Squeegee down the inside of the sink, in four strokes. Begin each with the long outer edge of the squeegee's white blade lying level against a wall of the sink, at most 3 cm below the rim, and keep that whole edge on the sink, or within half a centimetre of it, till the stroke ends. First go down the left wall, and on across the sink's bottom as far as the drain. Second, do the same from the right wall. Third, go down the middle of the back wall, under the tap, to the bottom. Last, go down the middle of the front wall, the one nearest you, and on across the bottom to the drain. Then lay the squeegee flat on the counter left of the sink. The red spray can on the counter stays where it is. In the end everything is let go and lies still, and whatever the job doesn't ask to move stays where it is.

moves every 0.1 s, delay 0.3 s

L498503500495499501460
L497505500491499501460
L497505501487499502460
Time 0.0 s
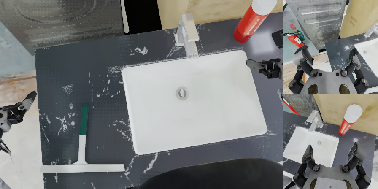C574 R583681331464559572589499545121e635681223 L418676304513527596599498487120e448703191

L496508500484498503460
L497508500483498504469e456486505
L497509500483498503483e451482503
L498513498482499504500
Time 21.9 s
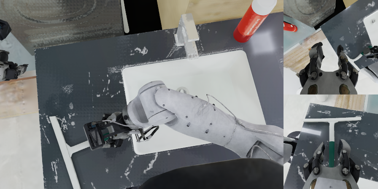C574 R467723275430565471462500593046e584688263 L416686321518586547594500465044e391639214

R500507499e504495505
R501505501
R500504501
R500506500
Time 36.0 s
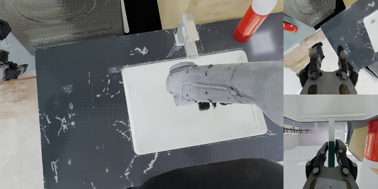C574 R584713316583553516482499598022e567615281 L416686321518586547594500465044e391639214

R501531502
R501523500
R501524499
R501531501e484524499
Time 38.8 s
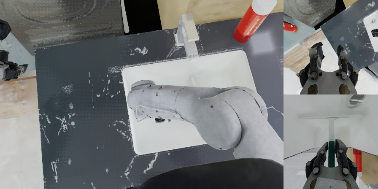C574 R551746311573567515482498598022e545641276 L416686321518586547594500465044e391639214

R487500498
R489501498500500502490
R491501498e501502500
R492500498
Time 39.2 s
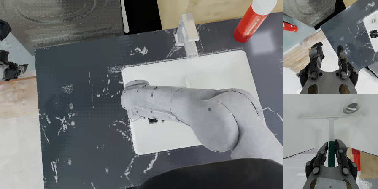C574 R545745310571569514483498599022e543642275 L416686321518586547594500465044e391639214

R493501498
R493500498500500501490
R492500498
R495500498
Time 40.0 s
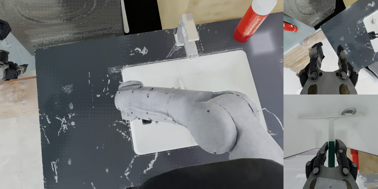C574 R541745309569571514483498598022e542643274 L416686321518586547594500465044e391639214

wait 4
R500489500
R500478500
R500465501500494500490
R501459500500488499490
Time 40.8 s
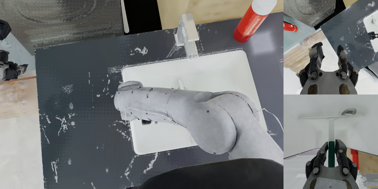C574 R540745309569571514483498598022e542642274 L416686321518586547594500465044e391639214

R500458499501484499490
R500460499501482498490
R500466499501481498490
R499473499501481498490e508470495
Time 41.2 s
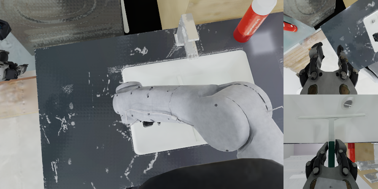C574 R540732308568570521472498596022e543629275 L416686321518586547594500465044e391639214

R500479498501482497490e509477496
R500482497501482498490
R500486497501481498490
R501487497502482498490
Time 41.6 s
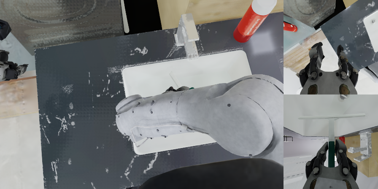C574 R539720308562568540447498585022e545614272 L416686321518586547594500465044e391639214

R502490497502482498490
R502491498502482498490e511489500
R502492500502482497490e513492502
R503494500502482498490
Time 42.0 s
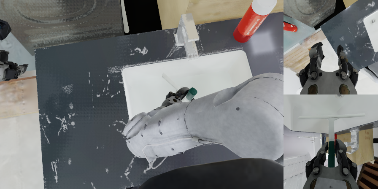C574 R538715307550565557426498568022e547607270 L416686321518586547594500465044e391639214

R503495502503482498490
R505495504503483497490
R505497508504483497490e509499503
R505499510505482497490e510502506
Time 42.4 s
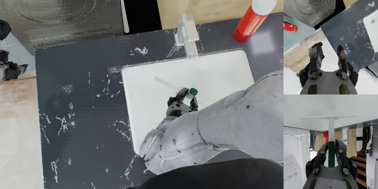C574 R538712307534561571411497545022e550603270 L416686321518586547594500465044e391639214

R507504512505484498490
R508506515506484498490
R508507520507484498490
R509509522507484497490e508517512
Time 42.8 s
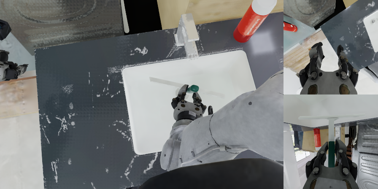C574 R538711312513554583401497517022e552603271 L416686321518586547594500465044e391639214

R509508524507486498490e514517514
R510508525506488500490
R508505521504491500490
R508503518503494499490
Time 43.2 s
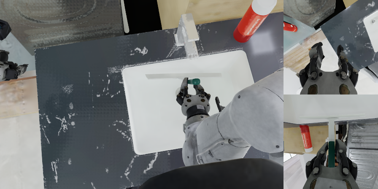C574 R538713320494545589400498494022e553607273 L416686321518586547594500465044e391639214

R504502511504497500490e512510508
R503502506505500500490e512513509
R501509504501501500490
R499514504
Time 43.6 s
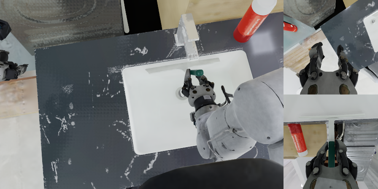C574 R540714328483540590402498482022e555612276 L416686321518586547594500465044e391639214

R500523506496500500490
R501531507494500499490
R501534507494500499490
R501536507494500499490e510525508
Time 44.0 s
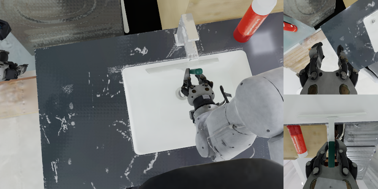C574 R540719330483539590402498482022e558617279 L416686321518586547594500465044e391639214

R502524505496500499490e511517506
R502520505497501499490
R499522504496500499490
R500520504497500500490
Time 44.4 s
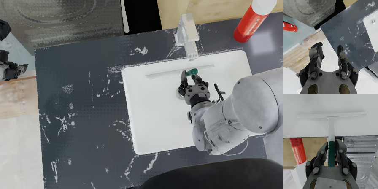C574 R540732332483547587402499482022e559625281 L416686321518586547594500465044e391639214

R501516504498500500490
R501514503498500499490
R501512503498500499490
R501508502e506506502
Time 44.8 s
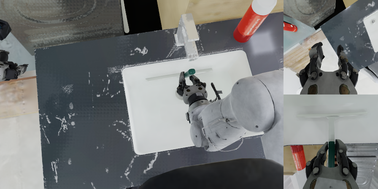C574 R539740334484551585402498482022e560630282 L416686321518586547594500465044e391639214

R501506502499500500490e507504502
R502506502498501500490
R501506501
R501504498498500500490
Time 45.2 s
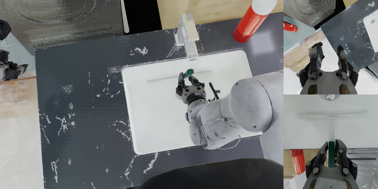C574 R539744334484553583402499482022e561633282 L416686321518586547594500465044e391639214

R502504496497500499490
R502502496497500499490
R501501497
R501501498
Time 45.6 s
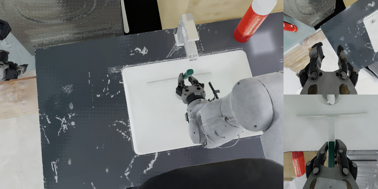C574 R540746334484555582402498482022e561634283 L416686321518586547594500465044e391639214

R501501498
R501501498
R501501498
hold
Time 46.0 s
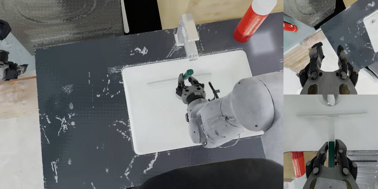C574 R540746334484556581402499482022e562632283 L416686321518586547594500465044e391639214

hold
R502490493
R503479488
R501468487495500500490
R501464486488500499490
R501461486485500498490
R501460486484500498490
R501464487484500498490e519447478
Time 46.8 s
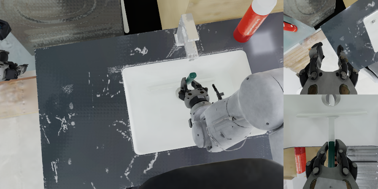C574 R541738326486566574402499482022e564619280 L416686321518586547594500465044e391639214

R501467489484500498490e520456477
R500473490484500498490
R500476490484500498490
R500481492484500498490
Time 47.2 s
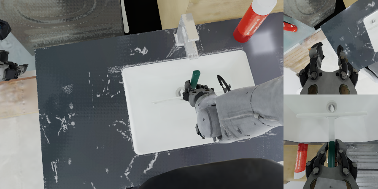C574 R543728318490583555401499483022e569600274 L416686321518586547594500465044e391639214

R500484494484500498490
R500488493484500498490
R500490492484500498490
R501493490484500498490
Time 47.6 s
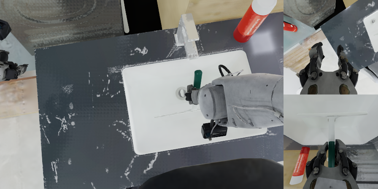C574 R544721311494595530401499483022e573590267 L416686321518586547594500465044e391639214

R502496488484500498490
R503500487484500497490e503509508
R503502486486500497490e502511509
R500502489490500499490
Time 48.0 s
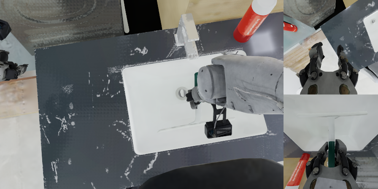C574 R545718304498600503401498484022e574589266 L416686321518586547594500465044e391639214

R500503492493500500490
R500503497495500500490
R501503499496500499490
R501508501
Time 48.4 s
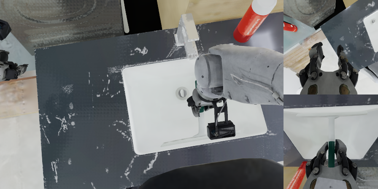C574 R546719297502599484401499484022e574592269 L416686321518586547594500465044e391639214

R501515500
R501526500
R500534500501500500490
R500538499
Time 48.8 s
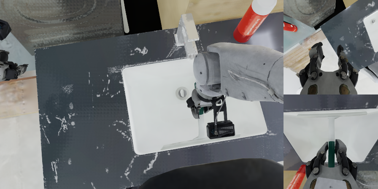C574 R546721296502598479401499485022e573595271 L416686321518586547594500465044e391639214

R500538499502500500490
R500526500
R500525499e503520509
R500530500501499501490e503525511
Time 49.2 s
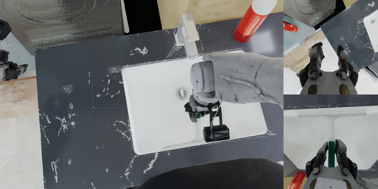C574 R546734295502598480401499485022e572603276 L416686321518586547594500465044e391639214

R500530499
R500525500501500500490
R500518501
R500513502502500500490
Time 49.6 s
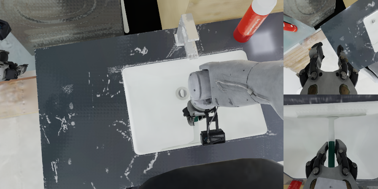C574 R547745294502598481401499484022e571612280 L416686321518586547594500465044e391639214

R500507505503500500490
R499504507504500501490
R498501515505500501490
R497499519506500501490
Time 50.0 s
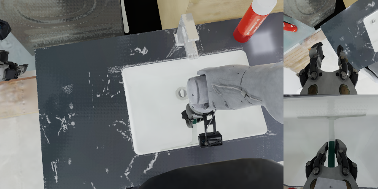C574 R547752294502598483401499485022e571617282 L416686321518586547594500465044e391639214

R496496531509499501490
R495494538511499502490
R495495531509500501490e504500500
R496494530510500501490
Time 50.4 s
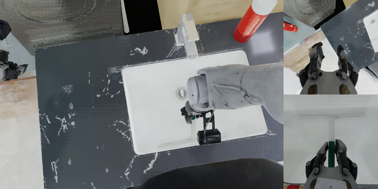C574 R546752299501599489401499485022e571618282 L416686321518586547594500465044e391639214

R493493535513500503490
R495493530511500502490
R496494527510500502490
R496494528512499502490
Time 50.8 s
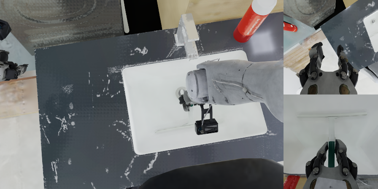C574 R544750311498600503401499484022e572617282 L416686321518586547594500465044e391639214

R496494527511499502490
R496495518507500501490
R497496516507500501490
R497497516507500501490
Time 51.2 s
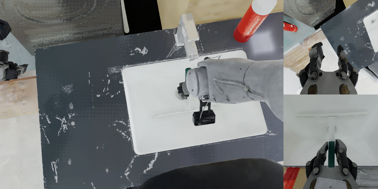C574 R542748322496598517401498484022e572617282 L416686321518586547594500465044e391639214

R497498512506500501490
R498498510505500501490
R498498509504500501490
R498498508504500500490
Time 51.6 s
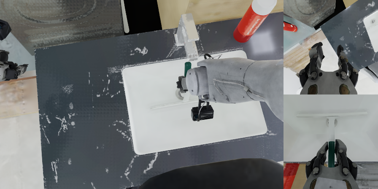C574 R541747327494596526401499484022e572617282 L416686321518586547594500465044e391639214

R498498509504500500490
R498498509504499501490e505503501
R498499508503499501490e505503501
R499499505
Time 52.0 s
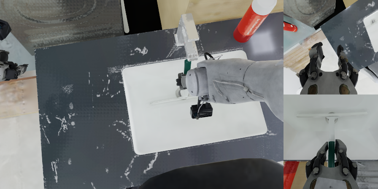C574 R541746330494595531401499484022e572617282 L416686321518586547594500465044e391639214

R498499504
R499498504
R499498504
R499498503
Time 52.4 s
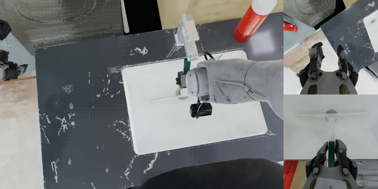C574 R540746331493594533401498483022e573618282 L416686321518586547594500465044e391639214

R499498503
R499499503
R499499502
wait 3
R502490485499501500490
R504481469497501499490
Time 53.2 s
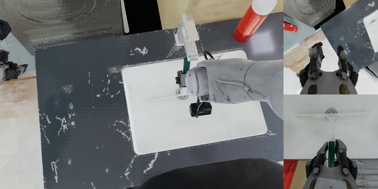C574 R540746332493594534401498483022e574617282 L416686321518586547594500465044e391639214

R503469460493502499490
R502461461491504500490
R498452471489506500490
R496448478487508499490
R491447491487509500490e512473482
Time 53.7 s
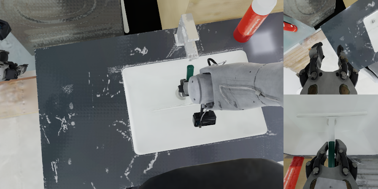C574 R542737320495596527401499486022e576608279 L416686321518586547594500465044e391639214

R490450497487510501490e510482487
R484459503488512502490
R481468504488513502490
R477477502489514502490
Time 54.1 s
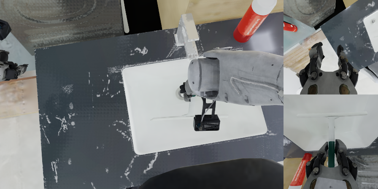C574 R541718310500600507400500498022e579595272 L416686321518586547594500465044e391639214

R475484501490515503490
R472491498490515504490
R472494498490515503490
R470498496491515504490e477508503
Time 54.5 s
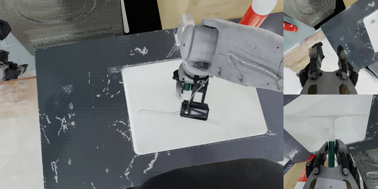C574 R532704310496599488402499521022e576594271 L416686321518586547594500465044e391639214

R468501496492516504490e475506501
R471504495492516503490
R470505495492516504490
R468507492493517505490
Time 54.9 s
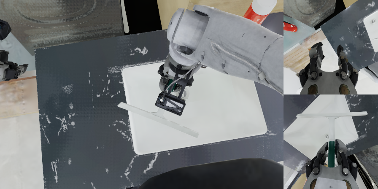C574 R521703309488597478409498541022e571597273 L416686321518586547594500465044e391639214

R467508490493516505490e478504497
R469509488493516505490e478503496
R470510490495516505490
R470510488494516506490
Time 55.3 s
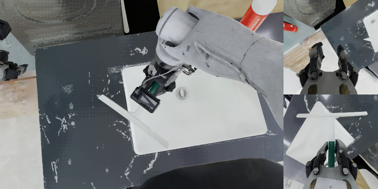C574 R507704306475593471422498562022e565600273 L416686321518586547594500465044e391639214

R469511486494515506490
R483509490496509503490
R483509489496509504490e503506505
R474510489496513506490e506509507
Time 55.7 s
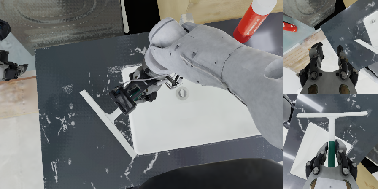C574 R493707301460587472439498579022e558601272 L416686321518586547594500465044e391639214

R479508487496509505490
R479509487496509505490
R473512489496513507490
R478512487496509505490e505513508
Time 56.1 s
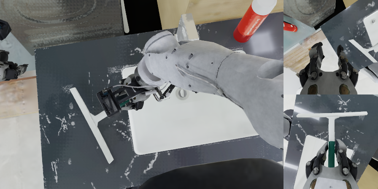C574 R485710298451583474452498588022e558604273 L416686321518586547594500465044e391639214

R480514486497508505490e508517511
R473515488497511509490
R477515485496509507490
R483517488497507505490
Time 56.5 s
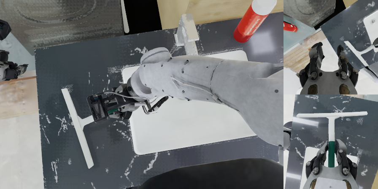C574 R475714294441578480465498594022e557608275 L416686321518586547594500465044e391639214

R484517491498506505490
R487517491498505504490e503523508
R489513493498504504490e505521508
R491509496498504504490
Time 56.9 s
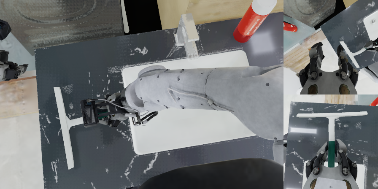C574 R466721290431571486479498598022e557615278 L416686321518586547594500465044e391639214

R494509498499503502490
R496508499
R497507499
R498507500500501501490e505511504
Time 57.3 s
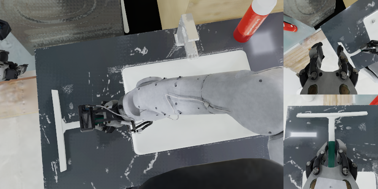C574 R463726288428568488483499599022e558622280 L416686321518586547594500465044e391639214

R499507500e506512504
R499506499499501502490
R499505500
R500503501
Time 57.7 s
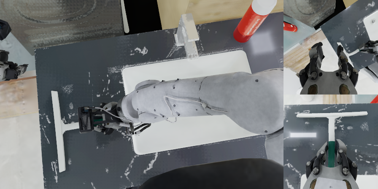C574 R462728288427568489484499599022e558625281 L416686321518586547594500465044e391639214

R500502501
hold
hold
hold
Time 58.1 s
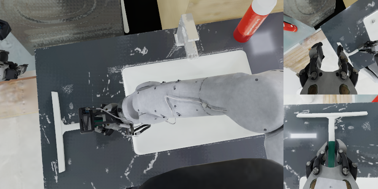C574 R462729288426567489484499599022e558627281 L416686321518586547594500465044e391639214

hold
R500500501500501500524
R500500501500501500524
R500500500499500500520
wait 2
